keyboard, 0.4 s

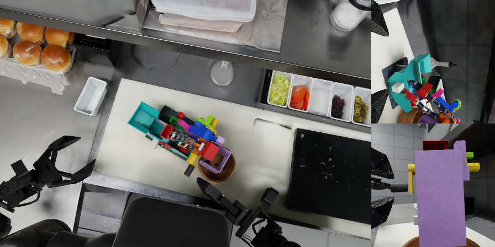R 39 919 49, -76 0 65, 0 100 0, 33. L -294 930 153, 77 26 58, 61 -5 -79, 85. Camera 1110, 0 97 24, 100 0 0

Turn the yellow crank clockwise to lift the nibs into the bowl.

R> d1 s2
